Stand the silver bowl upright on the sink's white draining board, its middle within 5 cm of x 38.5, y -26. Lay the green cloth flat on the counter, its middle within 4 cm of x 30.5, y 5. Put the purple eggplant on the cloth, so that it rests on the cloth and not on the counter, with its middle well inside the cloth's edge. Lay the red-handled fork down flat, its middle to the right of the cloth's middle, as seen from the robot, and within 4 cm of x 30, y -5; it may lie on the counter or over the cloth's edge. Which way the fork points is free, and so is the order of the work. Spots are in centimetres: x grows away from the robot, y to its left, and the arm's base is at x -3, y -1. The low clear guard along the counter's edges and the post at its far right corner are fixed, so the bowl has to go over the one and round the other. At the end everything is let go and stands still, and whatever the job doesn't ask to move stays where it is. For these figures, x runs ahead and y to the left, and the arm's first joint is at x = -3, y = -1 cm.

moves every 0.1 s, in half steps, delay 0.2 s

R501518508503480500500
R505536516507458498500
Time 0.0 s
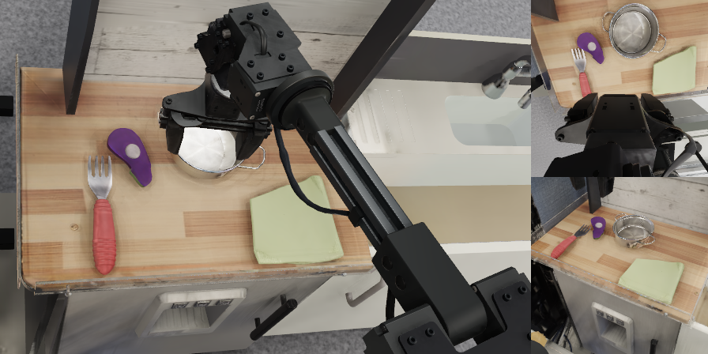C558 R538641332504600497400504497056

R505558526509432495488
R511584529509414489488
R511594531508410486486
R509592530508412483491
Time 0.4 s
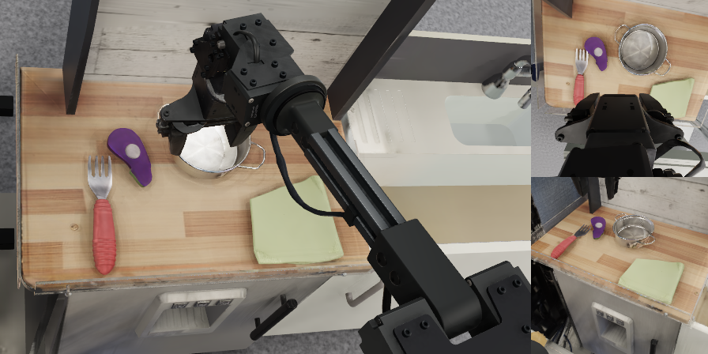C558 R538649338504600508411507456045

R508574522505432484492
R509558515501452486500
R507534508501474493500
R507518501498492496500
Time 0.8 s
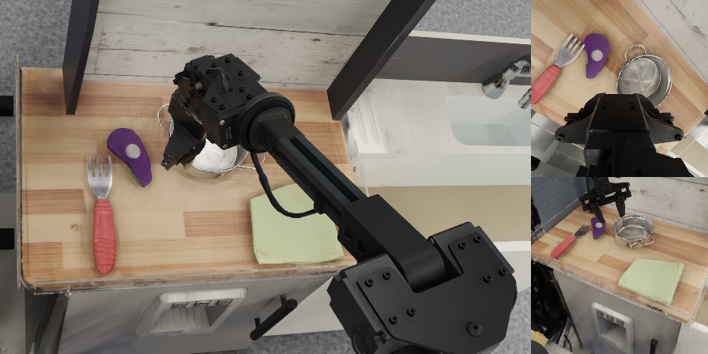C558 R539662344508598517443518420034

R507510498
R506508499
R504508501
R506508499
R504506498
R503504500
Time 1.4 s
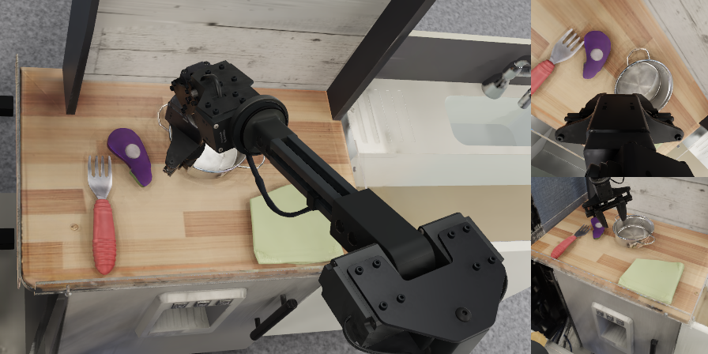C558 R539664344509598516445518418034

hold
hold
hold
R502526501
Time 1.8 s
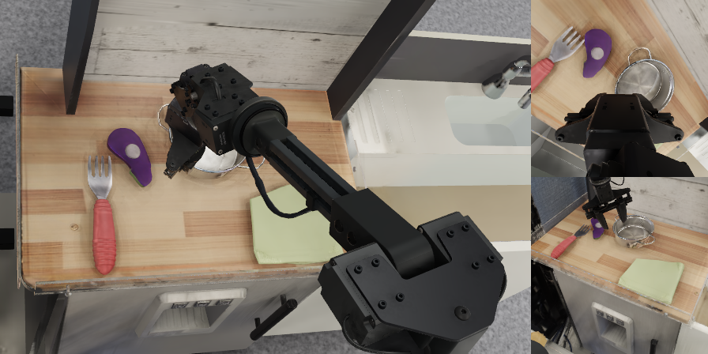C558 R539664344509598516446519418034

R502550507
R505558504
R506554502
R502530501497500500466
R501512498497502500466
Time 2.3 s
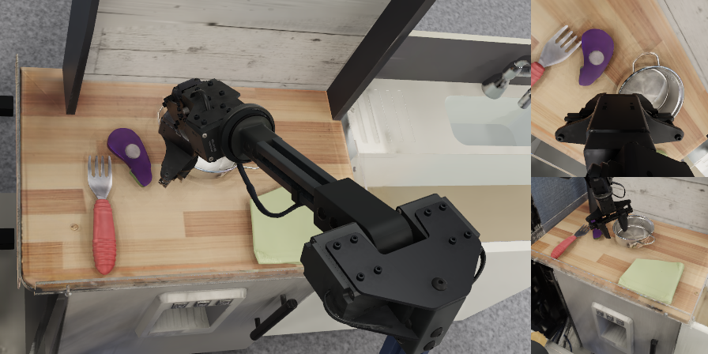C558 R539674345509598517449519416034

R500502500500502500481
R500500500502502501495
hold
hold
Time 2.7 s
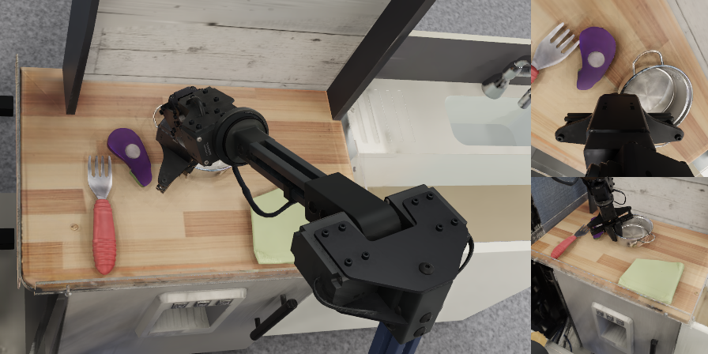C558 R539675345509598517448519416005

R503468500
R504436501
R515420504
R521416512505502504496
R515442514506504505496
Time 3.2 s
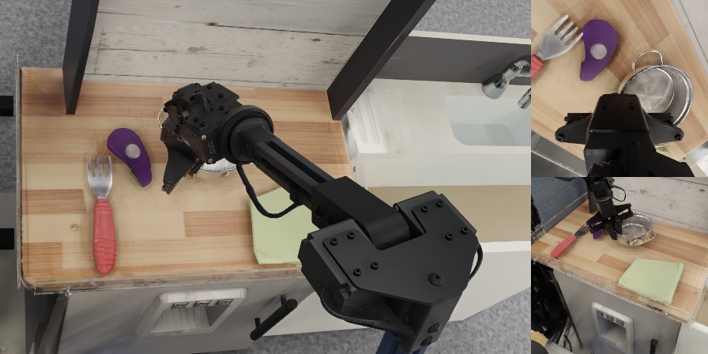C558 R541670343511598513450517415005

R505468514506504505496
R497484508
R495486506
R497488508
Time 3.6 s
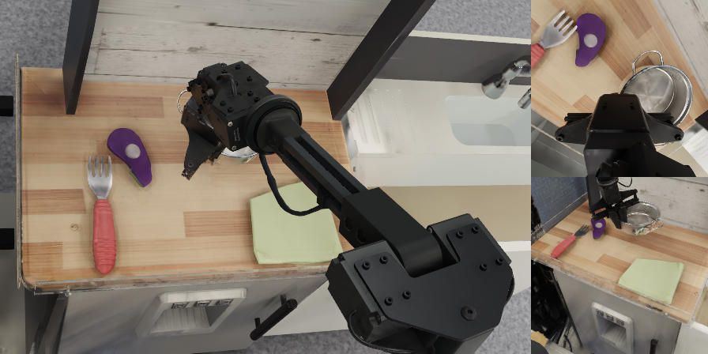C558 R543664344511598514449517416005

R497486508
R498488506
R498492503
R499496502
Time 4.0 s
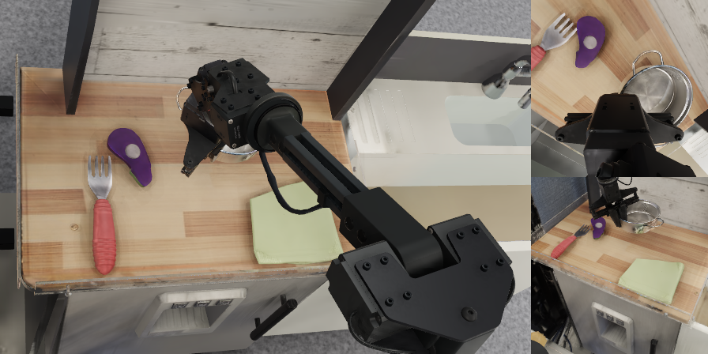C558 R543663345510598515448518416005

hold
hold
R524498498
R549498495
R587496492
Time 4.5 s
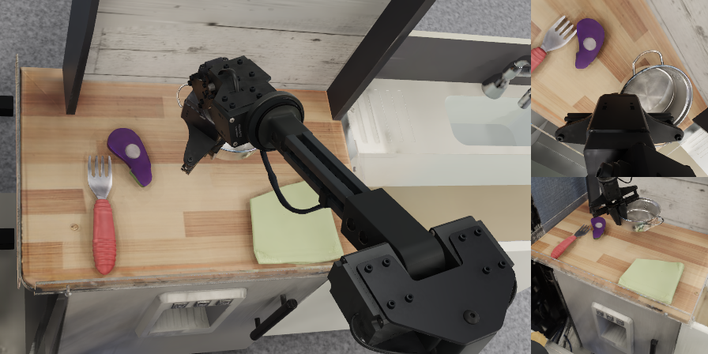C558 R543662345509598515449518416005

R610498489
R621498491
R623500492500506500496
R623502495500506500496
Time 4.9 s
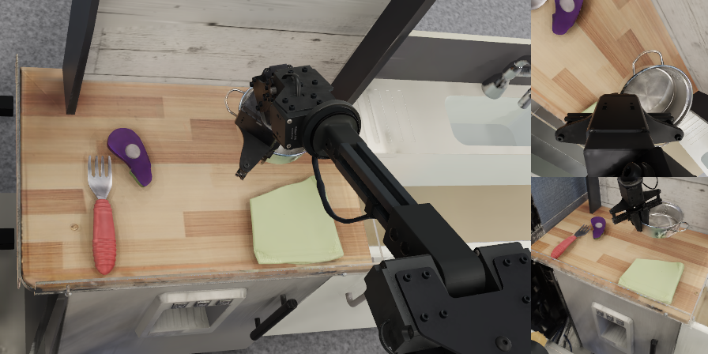C558 R561660344509598516451518415005

R622502499500508500496
R620504502500508500496
R620506505500508500496
R617506525500506500496
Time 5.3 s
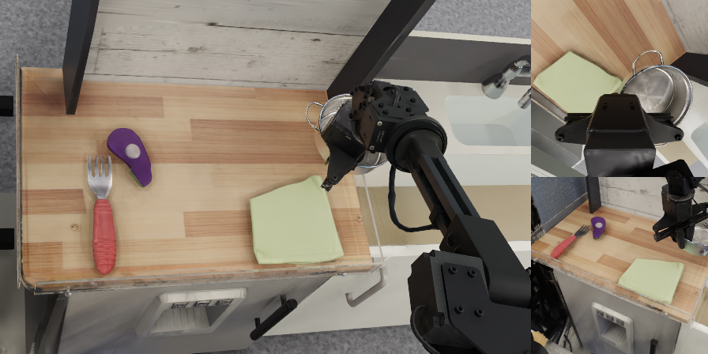C558 R584659344509598516451518415005

R614510533497506500496
R579514561496506502496
R546518584496506502496
R515542575
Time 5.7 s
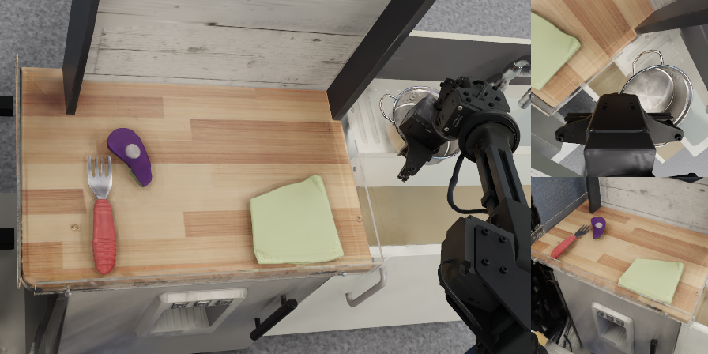C558 R605658352510598518448520417005

R496568550
R490568523493500502496
R490552510
R495538504
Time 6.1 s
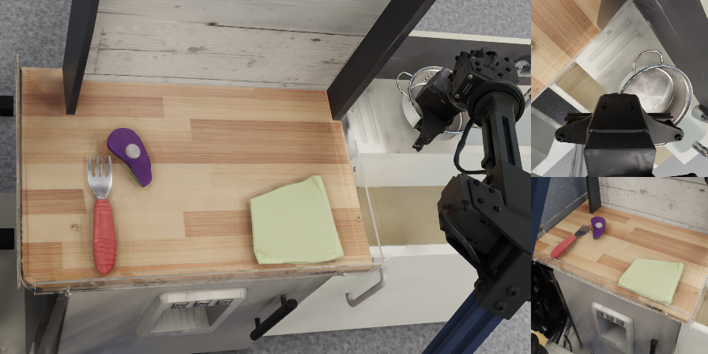C558 R608665363510598515447518417005

R496534502
R497526500500500500531
R494518498497500500531
R494512498497500500523
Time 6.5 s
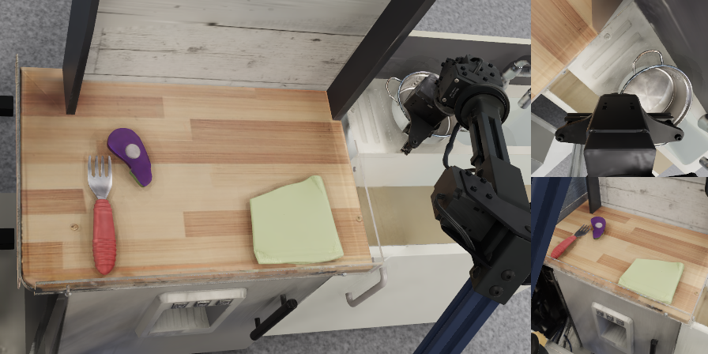C558 R608669364510598517447520417013

R495514496497500500505
R495514496
R494512498
R494512498
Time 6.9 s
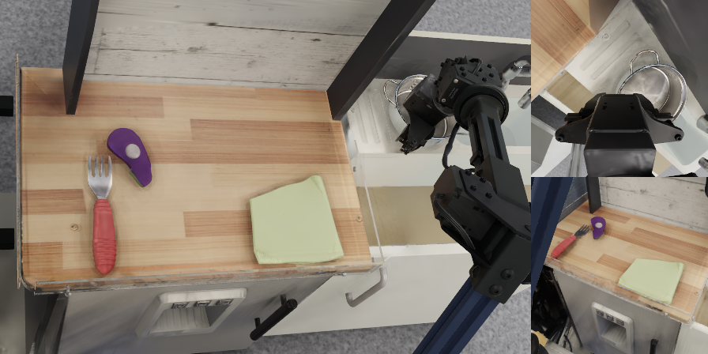C558 R608669364510598518447520417035

R496510499
R498508496
R500504497
hold
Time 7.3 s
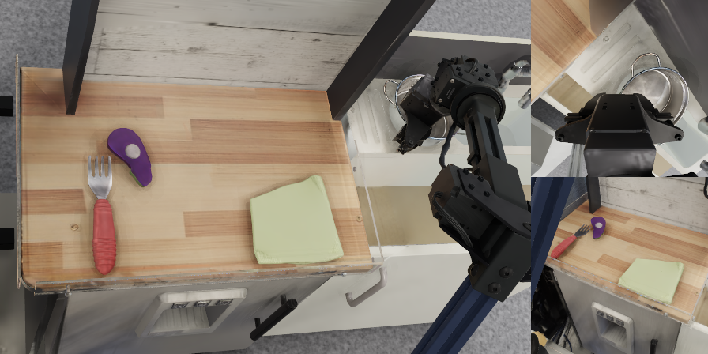C558 R608669364510598517447520417035

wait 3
R498478496
R495454494
R474440475498506503500
R458426460499512504500
R430456443498520506508
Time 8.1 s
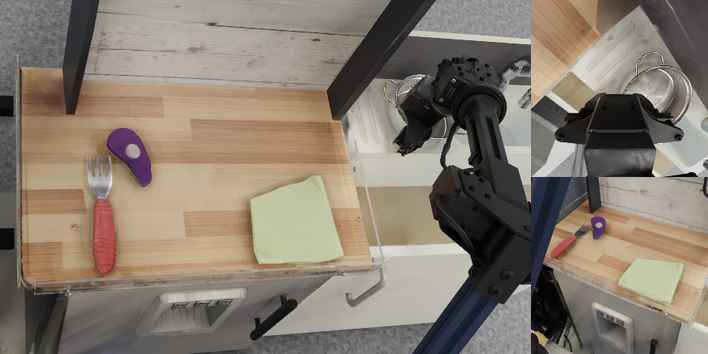C558 R606666362509599515445517418035

R415488434497526508508
R404510425493526509510
R406510429493526509507
R407508430493524509509
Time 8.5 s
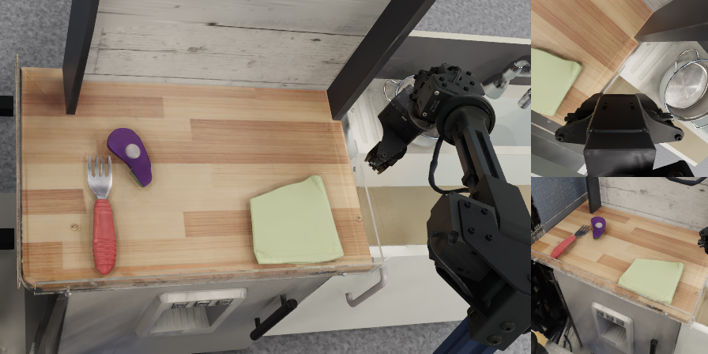C558 R591664348505600507429508430045

R409508434494524508506
R428506449496518505505
R447502467499510504500
R473496486
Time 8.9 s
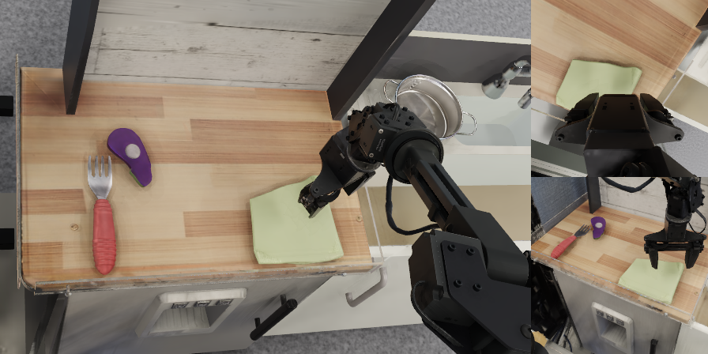C558 R575668334501600499417500444054

R490492497
R499494502
R499492502
R499494502
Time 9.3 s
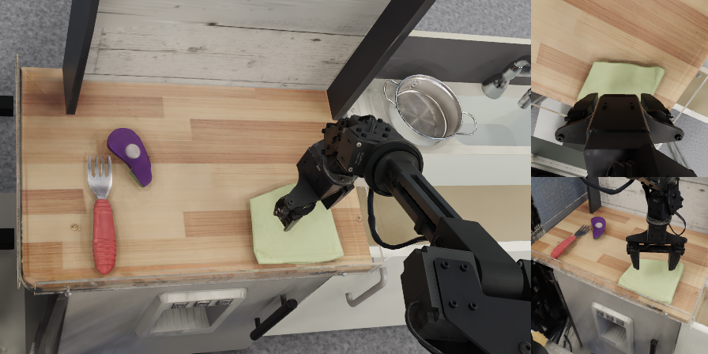C558 R572669332500600499416499446055

R498494503
R498494503
R499496502
hold
hold
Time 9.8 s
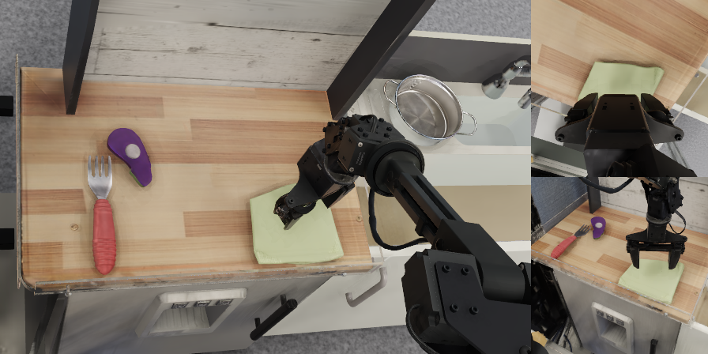C558 R571668333499600500416499446055

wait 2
R501520498
R501538496
R501540493
R502542491493500499500
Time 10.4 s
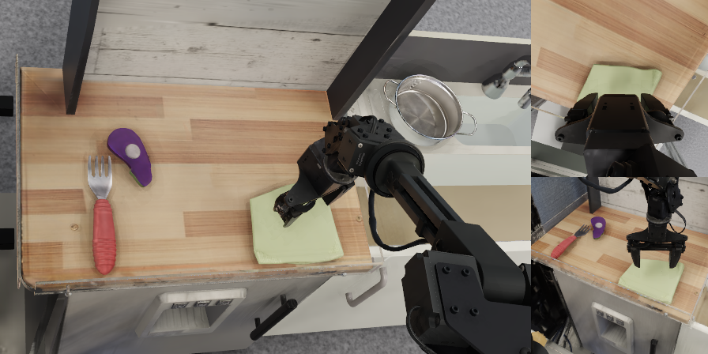C558 R571669334499600503416501446055

R483526502
R465516509
R445508518
R436506526
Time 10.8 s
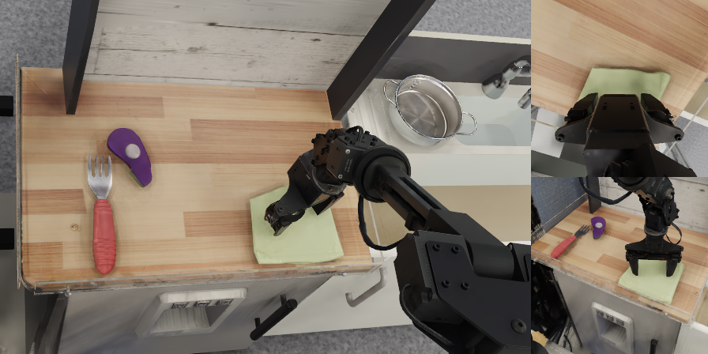C558 R569675333499600500415500447055

R431504530
R430506524
R432506526
R432506526
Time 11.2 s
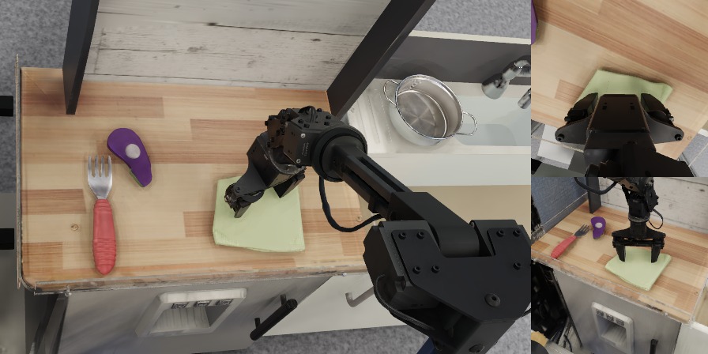C558 R556674338499600501415500447055

R442506523
R455508516
R475508509
R492506504
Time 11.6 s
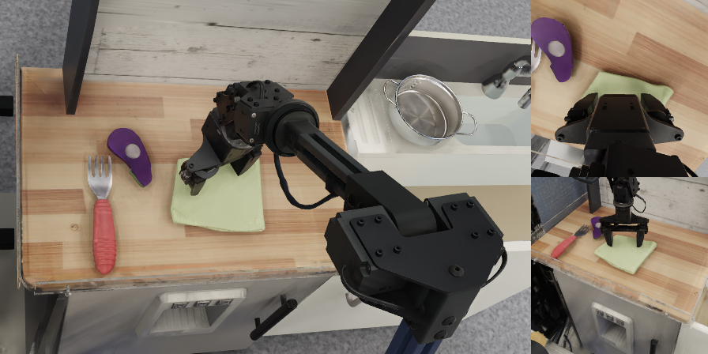C558 R545674343499600501415500447055

R499504502
R500504503
R502504501
R502506501
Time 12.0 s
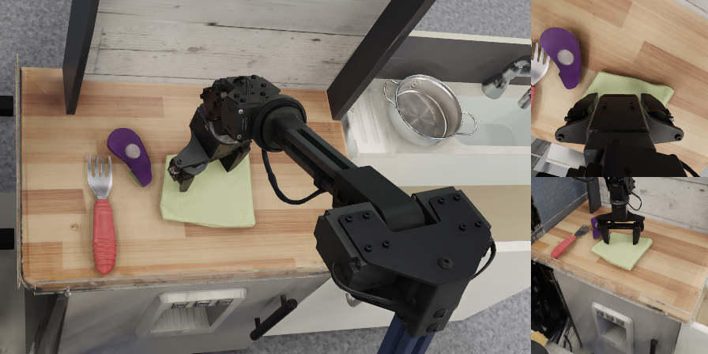C558 R544674343499600501416500446055

hold
hold
hold
hold
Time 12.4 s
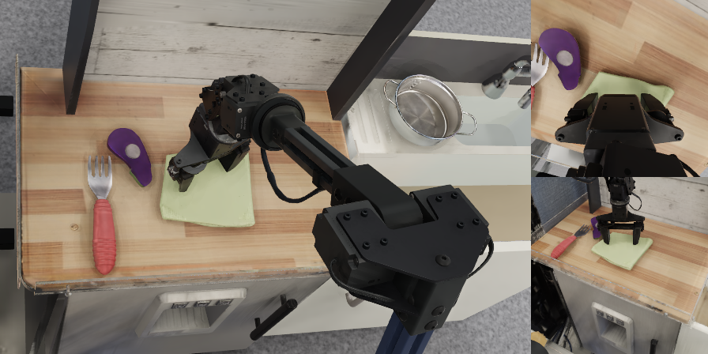C558 R544675343499600500416499446055

hold
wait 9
R497472498
R498442499
R459446471503520500500
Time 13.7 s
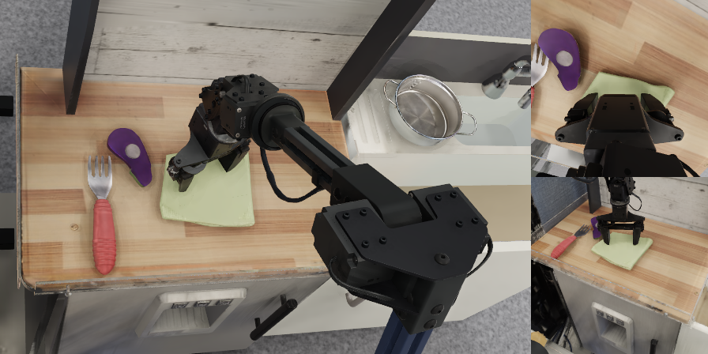C558 R544675342500600498416499446055

R419454444507540501500
R392480418504540501494
R387498407502538501494
R411504426502528501495
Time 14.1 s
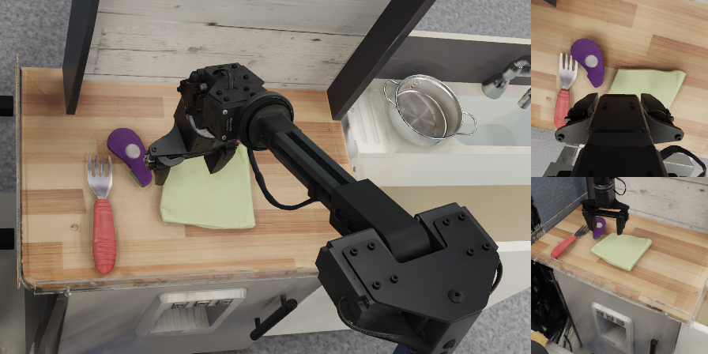C558 R532667335499600499404499472054

R433502446502516501500
R465498467502508501500
R488498486
R499498494
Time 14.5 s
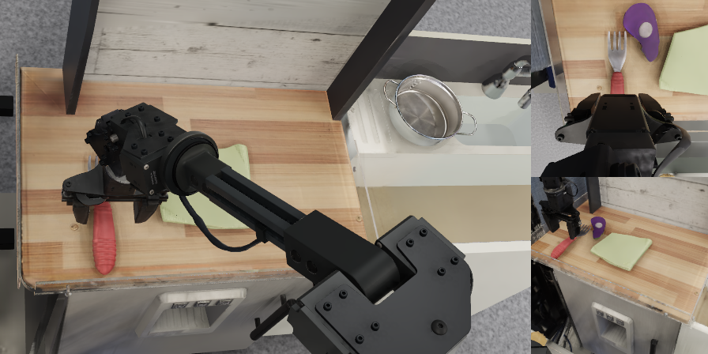C558 R519668324499600499401499487049

R501496496
R501496496
R501496498
hold
hold
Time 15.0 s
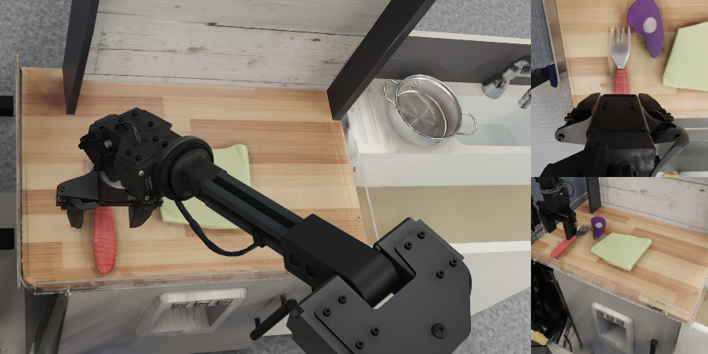C558 R519668323499600499401499487049

hold
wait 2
R504522498
R504544495
R505550494
